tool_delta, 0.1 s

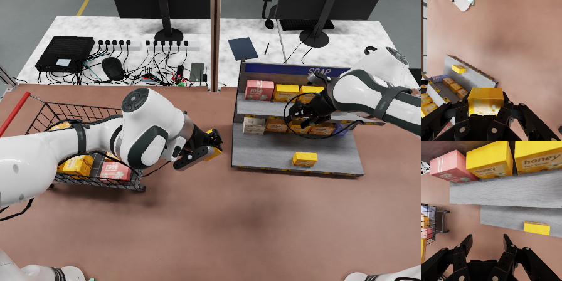R 305 695 517, -41 91 10, 91 41 -1, 68. L 4 695 396, 47 88 12, -85 48 -23, 63. Camera 1011, 0 84 54, 100 0 0

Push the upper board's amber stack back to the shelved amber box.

R492457509515493498501 L498485510502500501460
